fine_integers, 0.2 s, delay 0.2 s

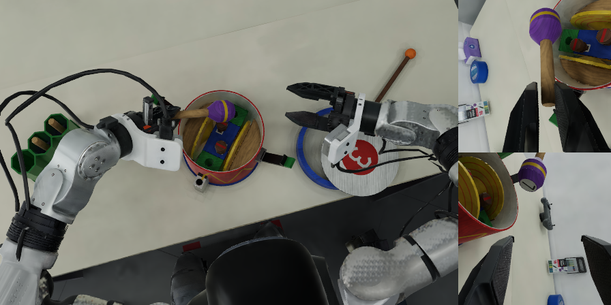R 300 -130 199, 49 85 -18, 42 -5 91, 55. L 316 60 216, 34 -70 -63, -67 29 -69, 12. Camera 86 30 932, 21 -5 -98, -24 -97 0
30005,-12970,19897,10462,21066,19674,5466,31614,6038,21614,12854,-25089,13505,1171

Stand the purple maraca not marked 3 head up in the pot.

30027,-12962,20128,10516,20903,19764,5596,32152,1998,21100,13005,-22943,14944,0
